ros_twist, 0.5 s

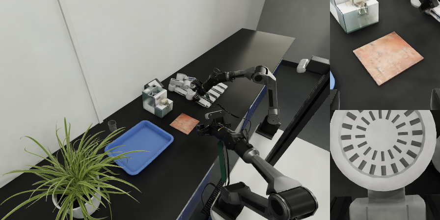R 476 -204 79, 48 1 -88, 2 -100 0, 44. L 237 121 220, 74 -49 -45, -56 -83 -1, 69. Camera 0 741 842, 48 -60 -64, -78 -62 0

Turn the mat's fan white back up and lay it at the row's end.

right_twist: {linear: {x: 0.004, y: 0.002, z: -0.082}, angular: {x: 0.01, y: 0.00, z: 0.00}}
right_gripper: {position: 0.000}
left_twist: {linear: {x: 0.000, y: 0.000, z: 0.000}, angular: {x: 0.00, y: 0.00, z: 0.00}}
left_gripper: {position: 0.070}
